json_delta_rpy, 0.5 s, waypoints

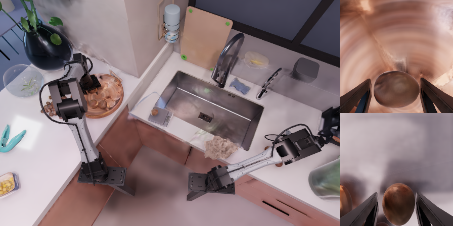R 215 -686 22, 16 -1 -99, -7 -100 0, 51. L 445 408 171, 15 10 -98, 57 -82 0, 65. Camera -141 -50 1094, 46 1 -89, 7 -100 2

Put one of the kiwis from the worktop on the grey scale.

{"right": {"position": {"x": 0.2, "y": -1.6, "z": 1.9}, "rotation": {"roll": -0.5, "pitch": -0.4, "yaw": 0.1}, "grip": 0.47}, "left": {"position": {"x": 0.2, "y": 0.1, "z": 0.0}, "grip": 0.67}}
